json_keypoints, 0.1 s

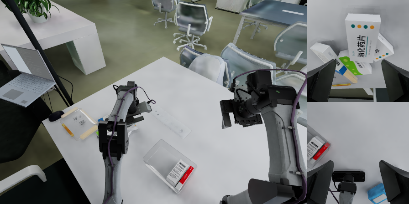R 271 -269 309, 44 1 -90, 3 -100 0, 83. L 476 204 109, 16 -2 -99, -95 -27 -15, 81. Camera -96 73 837, 70 -2 -72, -4 -100 -1
{"right": {"points": [217.6, -270.0, 416.2, 269.6, -217.2, 308.7, 272.3, -320.1, 308.8]}, "left": {"points": [456.7, 206.2, 227.5, 427.8, 190.5, 101.5, 524.0, 218.0, 116.6]}}

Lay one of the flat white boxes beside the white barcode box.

{"right": {"points": [217.7, -270.0, 416.2, 269.6, -216.8, 308.6, 272.4, -320.5, 308.7]}, "left": {"points": [456.4, 212.2, 229.8, 425.0, 198.9, 103.9, 522.4, 225.6, 118.2]}}
